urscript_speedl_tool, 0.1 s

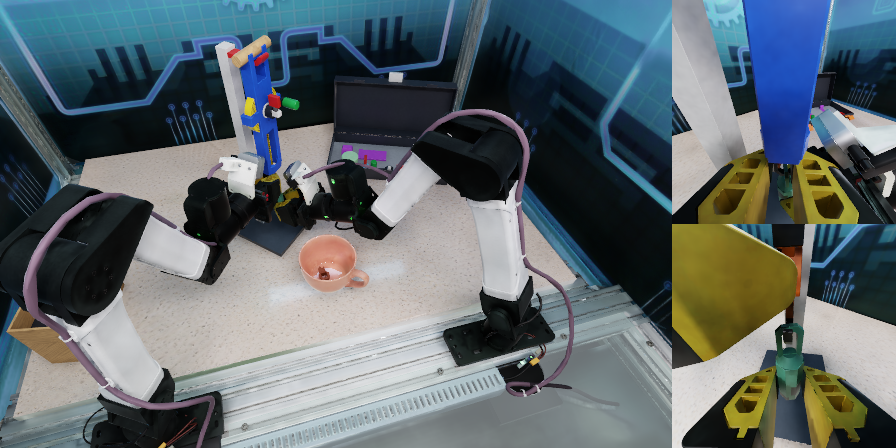R -122 595 586, -90 26 35, 36 0 93, 23. L -134 516 582, 42 6 91, 91 0 -42, 18. Camera 694, 0 75 66, 100 0 0

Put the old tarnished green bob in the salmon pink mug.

speedl(in_tool([0.000, 0.004, 0.000, 0.00, 0.00, 0.00]), a=5) # right
rq_move(255) # right
speedl(in_tool([0.000, 0.000, 0.000, 0.00, 0.00, 0.00]), a=5) # left
rq_move(255) # left
